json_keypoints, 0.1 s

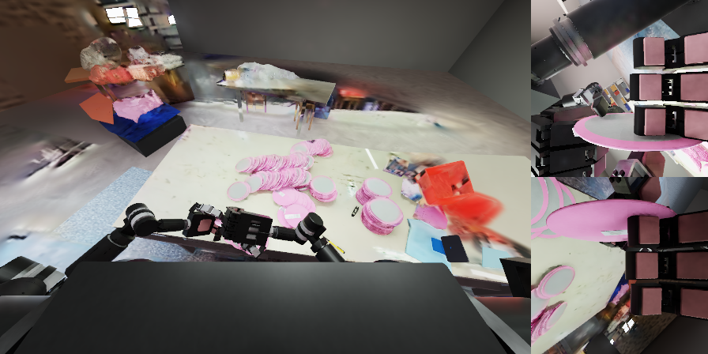R 357 151 306, -37 84 -41, 70 54 47, 3, tips -18 94 159, -32 92 123, -37 113 101, -34 133 78. L 402 182 244, 61 -78 14, 36 43 83, 3, tips -17 -100 155, -31 -100 123, -39 -119 100, -37 -136 73. Base. Camera 108 -2 932, 65 0 -76, 0 -100 0
{"right": {"points": [400.6, 50.4, 355.0, 348.7, 144.5, 300.4, 364.4, 156.6, 311.2], "thumb": [-18.5, 93.8, 159.2], "index": [-31.9, 92.0, 123.1], "middle": [-37.0, 112.8, 101.1], "ring": [-33.7, 133.4, 78.3]}, "left": {"points": [328.6, 275.5, 227.7, 406.2, 186.9, 253.4, 398.0, 177.2, 234.7], "thumb": [-16.7, -100.5, 155.2], "index": [-30.6, -100.3, 122.8], "middle": [-39.3, -119.2, 99.7], "ring": [-37.2, -135.9, 73.4]}, "base": [0.0, 0.0, 0.000]}

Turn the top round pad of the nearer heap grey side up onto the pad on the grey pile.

{"right": {"points": [401.7, 46.5, 349.3, 349.7, 144.0, 301.2, 365.9, 155.1, 311.3], "thumb": [-18.6, 93.8, 159.3], "index": [-31.3, 91.3, 122.5], "middle": [-37.0, 112.7, 101.0], "ring": [-33.7, 133.3, 78.1]}, "left": {"points": [329.4, 278.6, 234.6, 405.2, 186.6, 252.3, 396.0, 178.2, 234.6], "thumb": [-17.3, -100.4, 155.0], "index": [-30.4, -100.1, 122.7], "middle": [-39.4, -119.1, 99.6], "ring": [-37.2, -135.8, 73.3]}}
